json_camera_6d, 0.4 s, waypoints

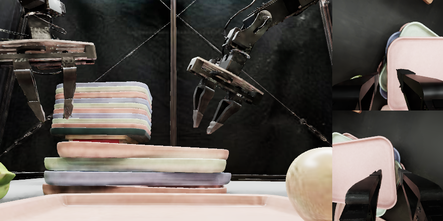R 71 29 415, -45 89 5, 87 43 22, 24. L -171 5 332, 19 98 -3, 88 -16 44, 24. Camera 36, 1 -97 26
{"right": {"position": [0.071, 0.029, 0.415], "rotation": [-0.174, -0.148, 0.974, 0.874, 0.432, 0.222], "gripper": 0.024}, "left": {"position": [-0.171, 0.005, 0.332], "rotation": [-0.427, 0.106, 0.898, 0.884, -0.160, 0.440], "gripper": 0.024}}

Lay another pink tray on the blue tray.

{"right": {"position": [0.079, 0.048, 0.392], "rotation": [-0.217, -0.150, 0.964, 0.861, 0.436, 0.262], "gripper": 0.024}, "left": {"position": [-0.155, 0.026, 0.308], "rotation": [-0.441, 0.099, 0.892, 0.879, -0.151, 0.452], "gripper": 0.024}}
